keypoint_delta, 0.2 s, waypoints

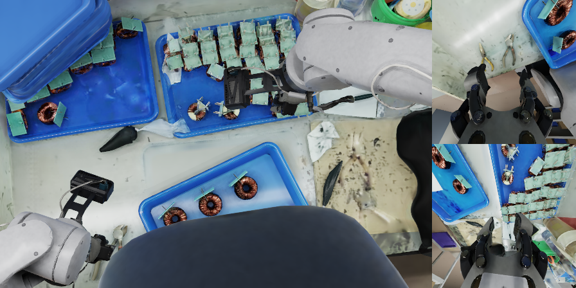R 113 870 252, -20 98 0, -4 -1 100, 44. L -232 906 -24, -1 100 0, 95 0 -31, 66. Camera 1034, 0 98 18, 100 0 0

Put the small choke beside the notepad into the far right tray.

R520492498498498502501500494 L500501500505499499496500502
